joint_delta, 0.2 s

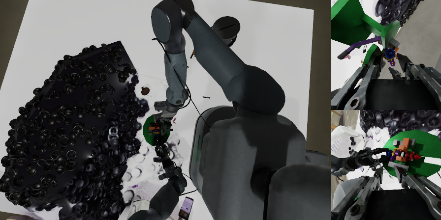R joints 30 51 -133 116 122 18 -5, 256 -72 212, 11 63 -77, 37 -74 -56, 34. L joints 4 -71 132 -88 162 3 77, 290 -23 168, 53 -81 -25, 57 12 81, 40. Camera 246 -89 1187, 2 -12 -99, -99 -16 0

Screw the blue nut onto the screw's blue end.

R500500500500500500500501 L499497505507500508500460
